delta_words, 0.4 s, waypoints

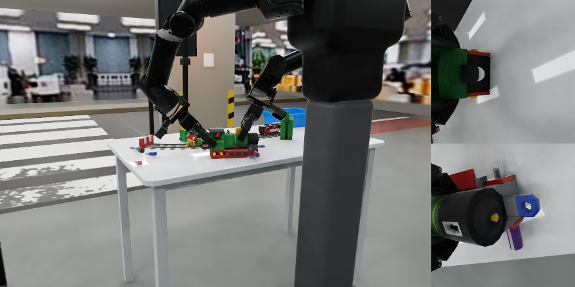R 96 280 1229, -44 80 -41, 15 -38 -91, 50. L -13 290 1213, 70 70 11, -15 0 99, 62. Camera 344, 0 23 97, 100 0 0

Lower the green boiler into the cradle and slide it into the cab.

R left 6 near 1 tipright 1 close 3 L tipaway 0 close 42
